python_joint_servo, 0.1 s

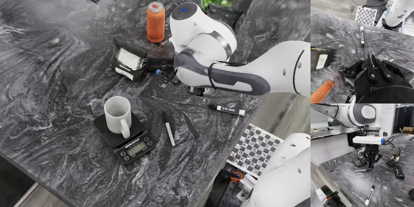R joints -6 -28 -12 -141 -15 105 -24, 330 -161 124, -18 -11 -98, -20 98 -7, 12. Camera 60 600 1186, 28 -50 -82, -87 -50 0
arm.servo_j([-0.108, -0.480, -0.213, -2.458, -0.256, 1.837, -0.420])
arm.gripper.move(0.012)

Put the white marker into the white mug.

arm.servo_j([-0.109, -0.348, -0.222, -2.400, -0.295, 1.771, -0.457])
arm.gripper.move(0.040)
